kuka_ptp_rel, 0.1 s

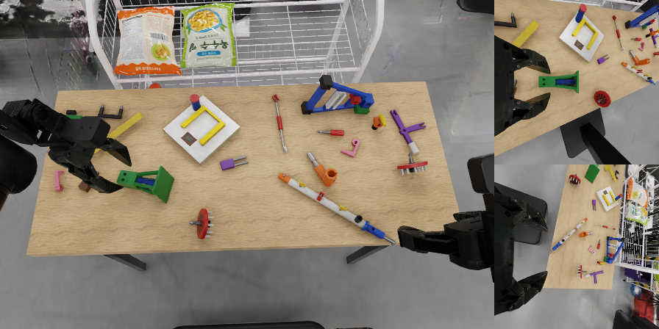R joints 45 -69 -47 -138 -131 65 -58, 307 -314 194, 42 8 -91, 19 -98 0, 94. L joints -36 47 -40 -73 -7 -5 -86, 466 278 60, -11 -42 -90, -97 25 0, 51. Camera 157 10 846, 38 -2 -92, -3 -100 0

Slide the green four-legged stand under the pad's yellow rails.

L: PTP_REL {A1 0.06, A2 -1.08, A3 -0.51, A4 1.56, A5 -0.49, A6 -1.28, A7 1.06}
L: GRIP(49.4)
